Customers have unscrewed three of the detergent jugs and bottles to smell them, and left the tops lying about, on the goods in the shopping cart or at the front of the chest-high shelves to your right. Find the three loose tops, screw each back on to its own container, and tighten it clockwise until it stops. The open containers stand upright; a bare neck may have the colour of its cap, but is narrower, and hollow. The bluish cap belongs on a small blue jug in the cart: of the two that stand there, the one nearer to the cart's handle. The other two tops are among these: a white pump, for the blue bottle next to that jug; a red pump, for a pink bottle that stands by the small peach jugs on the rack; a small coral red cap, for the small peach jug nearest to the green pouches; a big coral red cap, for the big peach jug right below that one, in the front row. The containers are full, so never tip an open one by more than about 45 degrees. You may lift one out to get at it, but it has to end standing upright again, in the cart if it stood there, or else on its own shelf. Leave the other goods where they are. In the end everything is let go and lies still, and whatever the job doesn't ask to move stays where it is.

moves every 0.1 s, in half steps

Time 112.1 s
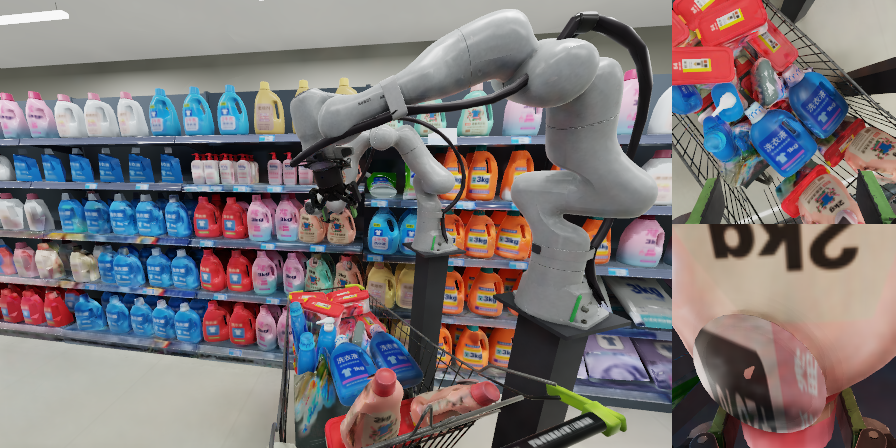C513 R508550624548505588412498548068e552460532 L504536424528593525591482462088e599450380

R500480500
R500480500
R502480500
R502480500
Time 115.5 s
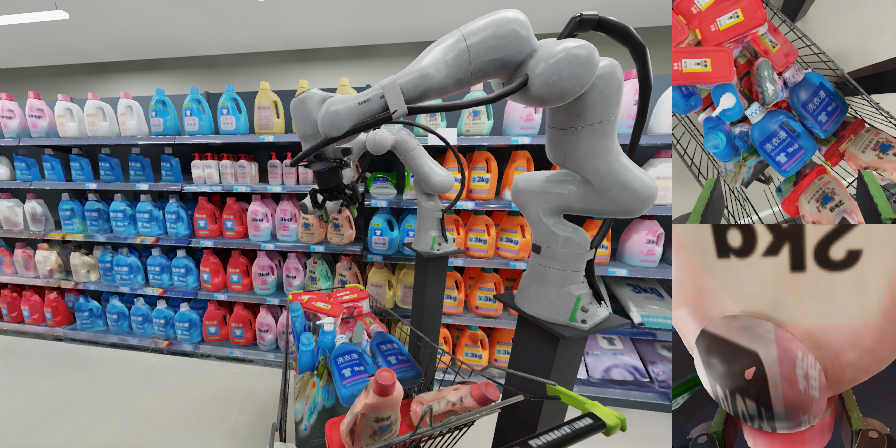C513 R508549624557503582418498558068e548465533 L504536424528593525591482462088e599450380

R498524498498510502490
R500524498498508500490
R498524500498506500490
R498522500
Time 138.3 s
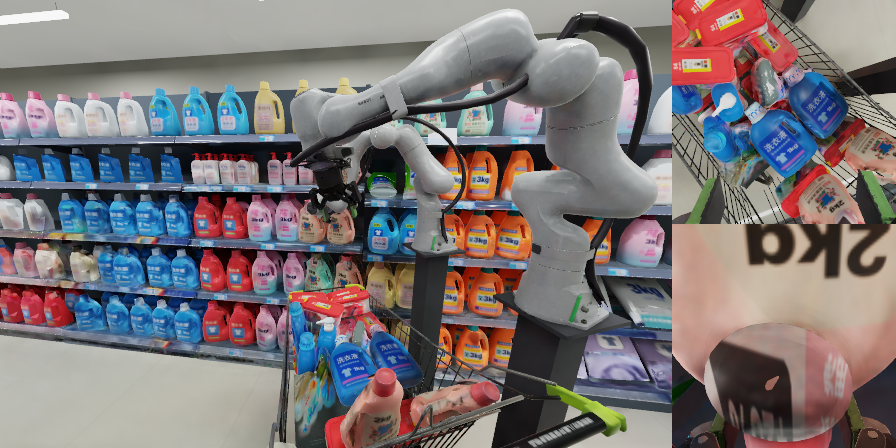C513 R507550625544505590410499544068e553459534 L504536424528593525591482462088e599450380

R502522500496522500490
R502522500496522500490
R502524500496522500490
R502524500496516500490
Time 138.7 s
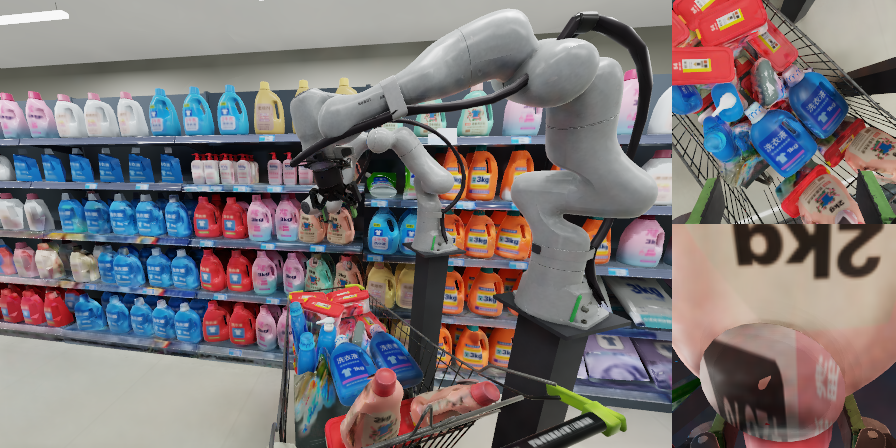C513 R507550625555505584416499555068e549464535 L504536424528593525591482462088e599450380

R502524502496510500490
R504524502
R504524502
R504524502
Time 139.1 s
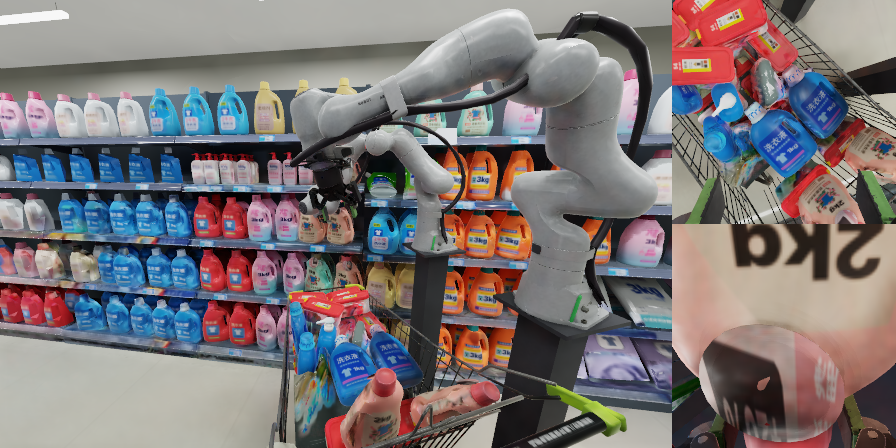C513 R507550625557505582418499557068e548466535 L504536424528593525591482462088e599450380

R504524502
R504524502
R504524502
R504524502
R504524502
R504524502
R504524502
R504524502
R506524501494504501490
R506526501494508501490
R506526499496514500490
R506526499496516500490
R508526499496518500490
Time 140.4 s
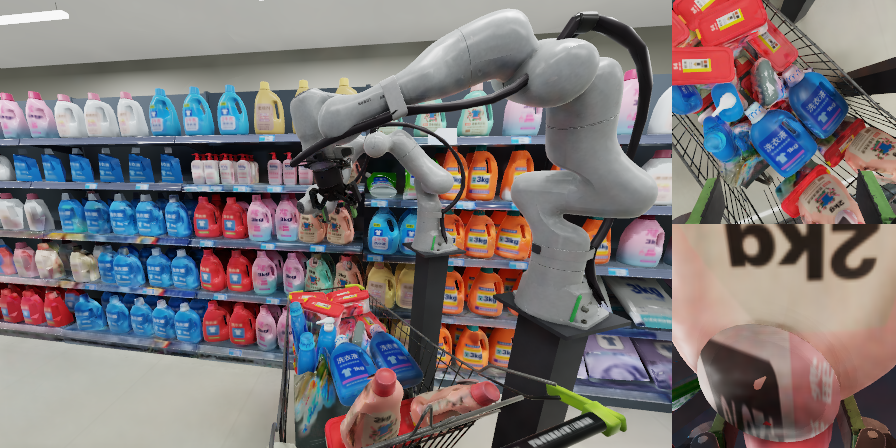C513 R507550624562505579421499562068e546468536 L504536424528593525591482462088e599450380

R508526499496518500490
R508526501496512502490
R508526501494508503490
R508526501494504503490
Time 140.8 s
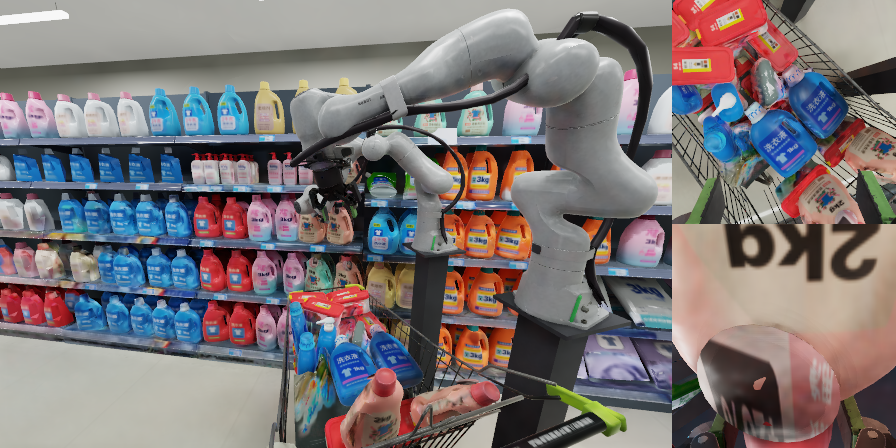C513 R507550624567504574426499567068e544471537 L504536424528593525591482462088e599450380

R508526499494502503490
R510526499
R510526499
R510526499
R510526499
R510526499
R510526499
R510526499
R510526499
R510526499
R506526499494506503490
R504526500494510503490
R504526500496512502490
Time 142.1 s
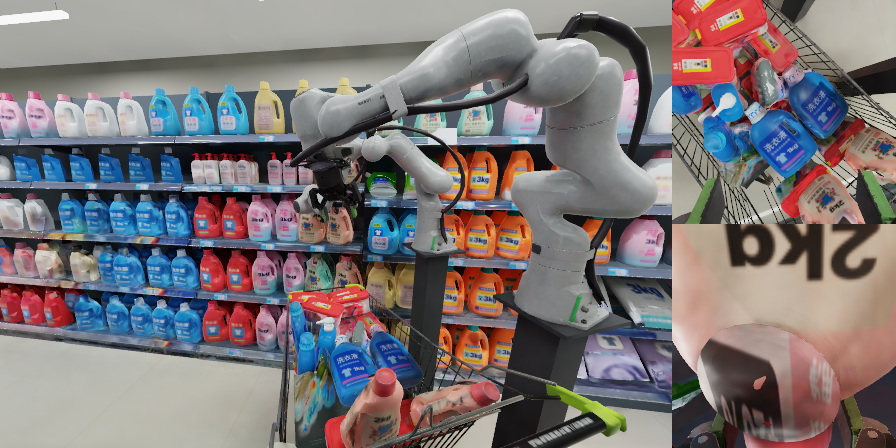C513 R507550624569505573427499569068e544472537 L504536424528593525591482462088e599450380

R506526499496514500490
R506526499496514500490
R506526499496514502490
R508526499496512502490
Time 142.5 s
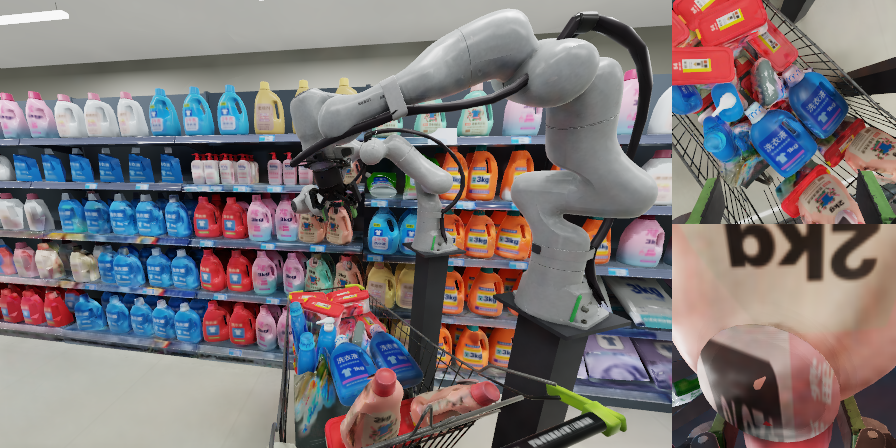C513 R506550624573505568432499573068e542476538 L504536424528593525591482462088e599450380

R508526499496508502490
R508526499494504503490
R508526499
R508526497
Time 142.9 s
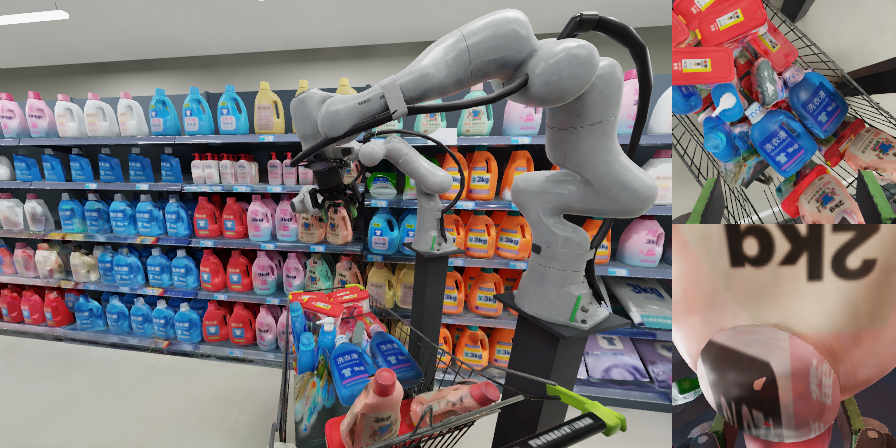C513 R506550625574505567433499574068e542477539 L504536424528593525591482462088e599450380

R508526497
R508526497
R508526497
R508526497
R508526497
R508526497
R508526497
R508526497
R504510500498500500490
R500492502500500500490
R500492502500500500520
R500492502500500500520
R500494502500500500520
